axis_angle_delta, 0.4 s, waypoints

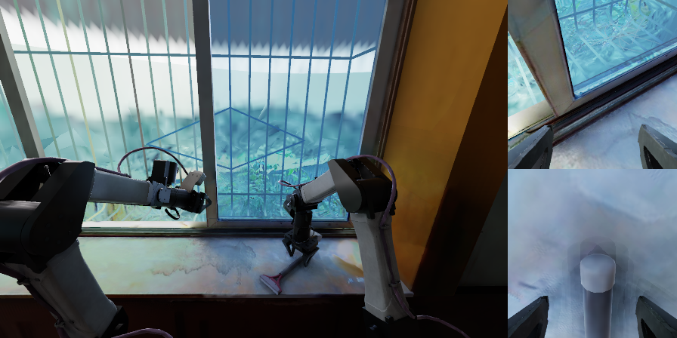R 347 -180 18, 0 0 -100, -76 -65 0, 59. L 407 170 216, 76 -46 -46, -52 -85 1, 58. Camera -254 5 552, 95 -3 -31, -2 -100 2

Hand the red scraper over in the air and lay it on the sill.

right position: 0.1 -0.3 -0.9; rotation: 0.12 0.45 0.89 0.8; gripper: 0.0
left position: -6.0 -1.8 -1.9; rotation: 0.57 0.81 -0.15 6.6; gripper: 5.8
